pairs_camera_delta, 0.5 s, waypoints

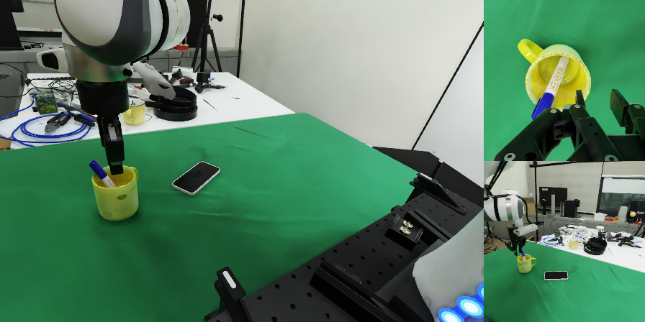R -247 6 501, -13 84 52, 49 51 -71, 34. Camera 459, 13 -84 -53

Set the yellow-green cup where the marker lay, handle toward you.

position x=-7 y=+42 z=+25 rotation rx=+0.0 ry=-0.2 rz=+0.3 grip=-1
